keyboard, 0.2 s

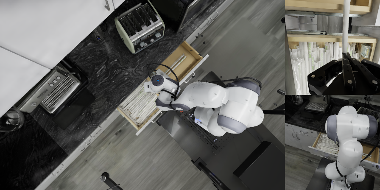R 112 1268 143, 8 99 -7, 74 -11 -67, 4. Camera 1239, 0 100 9, 100 0 0

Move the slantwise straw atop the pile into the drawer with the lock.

> d19 r2 w23 x4
